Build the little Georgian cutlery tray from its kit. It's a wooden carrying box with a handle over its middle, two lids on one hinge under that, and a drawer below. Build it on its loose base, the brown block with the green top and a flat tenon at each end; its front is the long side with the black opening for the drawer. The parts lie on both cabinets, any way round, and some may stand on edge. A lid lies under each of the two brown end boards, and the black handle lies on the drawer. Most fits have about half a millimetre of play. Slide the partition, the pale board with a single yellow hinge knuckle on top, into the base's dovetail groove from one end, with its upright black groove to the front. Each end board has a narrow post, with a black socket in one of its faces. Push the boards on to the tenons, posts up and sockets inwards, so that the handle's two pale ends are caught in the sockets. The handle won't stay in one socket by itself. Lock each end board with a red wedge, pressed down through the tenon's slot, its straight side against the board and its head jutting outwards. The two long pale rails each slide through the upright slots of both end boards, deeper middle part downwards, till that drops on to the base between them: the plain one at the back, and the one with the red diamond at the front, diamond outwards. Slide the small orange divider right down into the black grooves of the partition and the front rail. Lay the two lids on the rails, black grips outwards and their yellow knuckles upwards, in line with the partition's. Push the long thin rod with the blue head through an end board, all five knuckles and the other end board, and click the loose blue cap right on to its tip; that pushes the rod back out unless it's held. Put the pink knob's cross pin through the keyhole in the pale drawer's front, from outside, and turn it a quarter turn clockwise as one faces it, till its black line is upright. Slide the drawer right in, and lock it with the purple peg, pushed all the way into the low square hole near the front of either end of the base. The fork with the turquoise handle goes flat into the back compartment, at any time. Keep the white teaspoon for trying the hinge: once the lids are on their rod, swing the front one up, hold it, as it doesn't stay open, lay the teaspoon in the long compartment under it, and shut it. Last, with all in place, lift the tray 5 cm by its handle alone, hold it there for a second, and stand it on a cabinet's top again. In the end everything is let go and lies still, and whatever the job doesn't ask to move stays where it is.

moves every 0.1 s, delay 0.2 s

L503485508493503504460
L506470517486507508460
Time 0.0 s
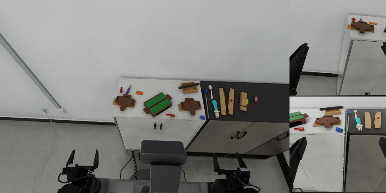C556 R597691306496500600600504504106 L433691309500502600600492500106

L512462529483510509466
L517465535484512508486
L515475536486509508495
L515481535489509508500
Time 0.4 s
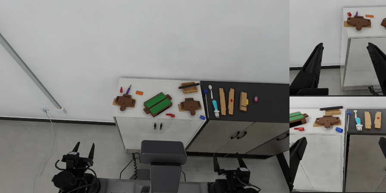C556 R597691306496500600600504504106 L437681316508517598600502492061

L514485533491507508500
L517489533491507508500
L521495534490508508500
L522499535490508508500
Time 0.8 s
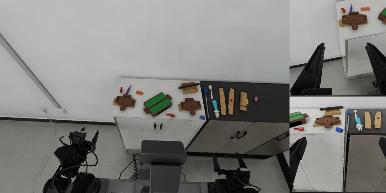C556 R597691306496500600600504504106 L442673329515532594597512481059

L514500524493505505500
L515502522494504505500
L519502525494505506500
L524505532493507507500
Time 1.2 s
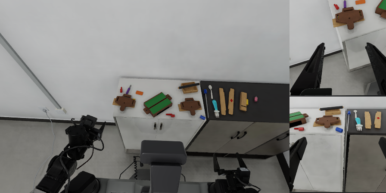C556 R597691306496500600600504504106 L449673340519543588594518471059

L517505524495505505500
L518506522495505505500
L522508524495506506500
L527511528494507507500
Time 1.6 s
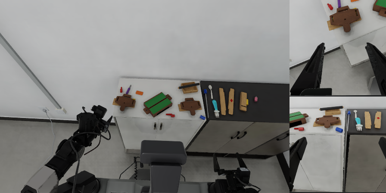C556 R597691306496500600600504504106 L456675349521551583590522463059

L519511520495505505500
L519511518496505505500
L523513520496506506500
L528517524495506507500
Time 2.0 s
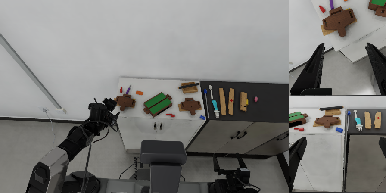C556 R597691306496500600600504504106 L464678357523558578585526455059

L520514517495504505500
L520514515496505505500
L524516516496506506500
L529521519496507506500
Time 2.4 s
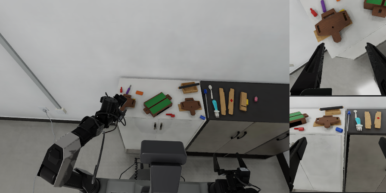C556 R597691306496500600600504504106 L472684364524564573580530448059

L521518514496505505500
L520518512497504505500
L524519513497505505500
L529525514496507506500
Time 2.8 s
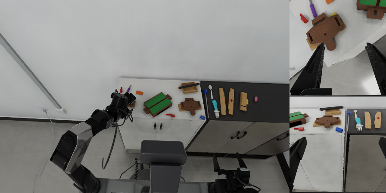C556 R597691306496500600600504504106 L480690370524569568574533441059

L521520510497505505500
L520520508497504505500
L523522508497505505500
L527527509496506506500
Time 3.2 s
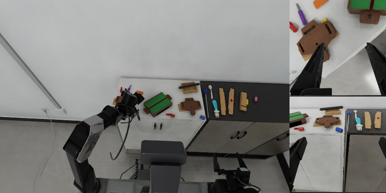C556 R597691306496500600600504504106 L488698374524573564568535435059

L519524506496505505500
L516519504498504504500
L515515503499503503500
L516514502499503503500
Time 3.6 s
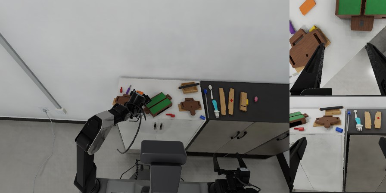C556 R597691306496500600600504504106 L496707377523577559561536429059

L513514503499503503500
L510510502499503502500
L508508502
L508506501500502502500
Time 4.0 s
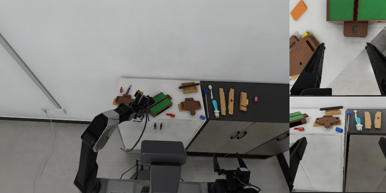C556 R597691306496500600600504504106 L500712377523579557557537427059

L508507501
L508507501499502502500
L507507501
L506505501
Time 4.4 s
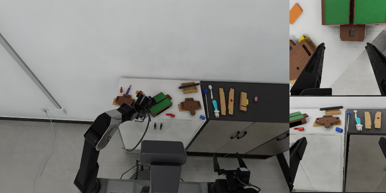C556 R597691306496500600600504504106 L502714378522580556555537425059

L504503499
L503501500
L502500500
L502500500
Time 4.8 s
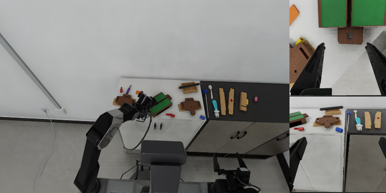C556 R597691306496500600600504504106 L503716378522580555554537425059

L502500500
L502501499
hold
hold
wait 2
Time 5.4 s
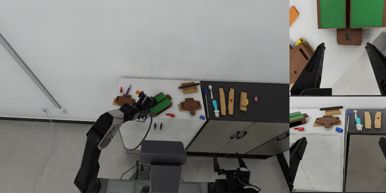C556 R597691306496500600600504504106 L504716378522580556554537425059

L501508503
L502515505
L501519505
L500517503
L500511502
L500508502
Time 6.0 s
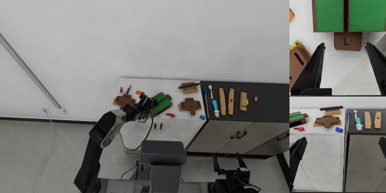C556 R597691306496500600600504504106 L505720379522580556554537425059

L500508503
L500509503
L499509503
L499508503
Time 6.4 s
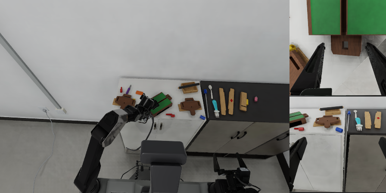C556 R597691306496500600600504504106 L506723380522580556554537425059

L498506503
L498503502499500500460
L497502501499500500460
L498501501499500500460
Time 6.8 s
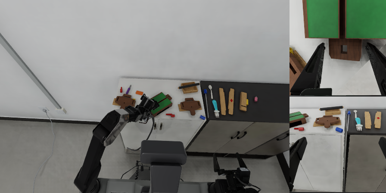C556 R597691306496500600600504504106 L506726381522580556554538425052

L498501501500500500460
L498502501500500500460
L499501500499500500460
L499501500
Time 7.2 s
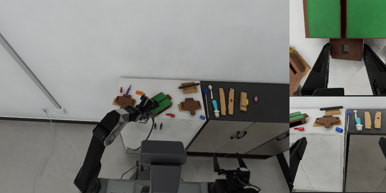C556 R597691306496500600600504504106 L506726381522580556554538424044

hold
hold
hold
hold
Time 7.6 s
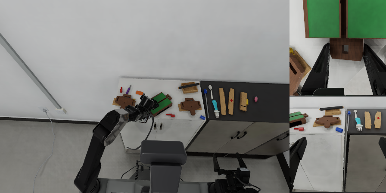C556 R597691306496500600600504504106 L506726381522580555553537424044

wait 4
L496500502500505500490
L492498505500511500490
L490498505500513499490
L491498505500512499490
L492499505500513499490
L493500505500513500490
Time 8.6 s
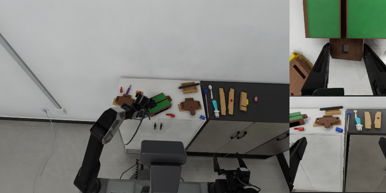C556 R597691306496500600600504504106 L503726383528580552544537418044

L493500506500512500490
L493500506499513500490
L493499507500513500490
L494500507500512500490
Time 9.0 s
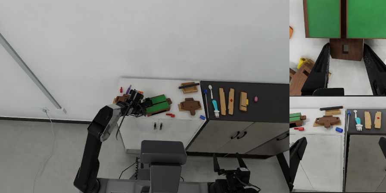C556 R597691306496500600600504504106 L500726386539580545526537411044

L495500506500512500490
L495500507500513500490
L495499507500513500490
L495500507500512500490
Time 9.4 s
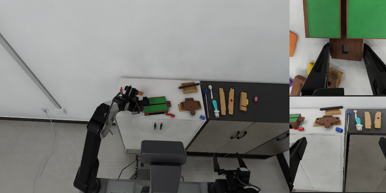C556 R597691306496500600600504504106 L497726389546580537509538408044

L498500505500507500490
L498499505500507500490
L498499505500510500490
L498500504499508500490
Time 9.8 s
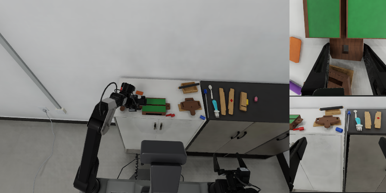C556 R597691306496500600600504504106 L496726391551580530496538407044

L499500505500507500490
L499500506500510500490
L499499504500508500490
L501500502
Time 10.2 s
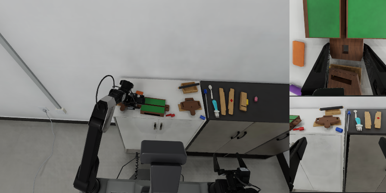C556 R597691306496500600600504504106 L495726393554581524484537409044

hold
hold
hold
R501490511497501499460
